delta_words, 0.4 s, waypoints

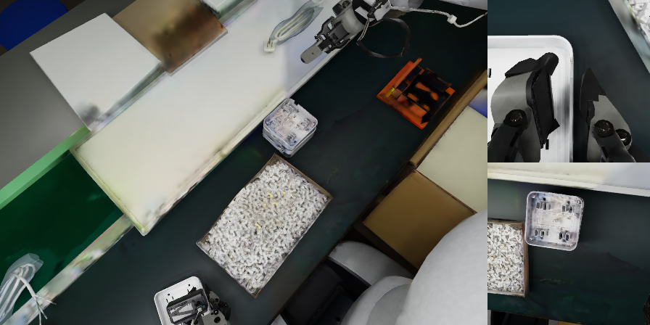R 144 461 415, -40 88 24, 62 7 78, 120. L -92 737 -35, -32 61 72, 91 0 41, 15. Camera 767, 0 94 35, 100 0 0

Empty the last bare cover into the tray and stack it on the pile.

R right 0 tipaway 0 open 1 L right 1 down 2 tipaway 0 close 15
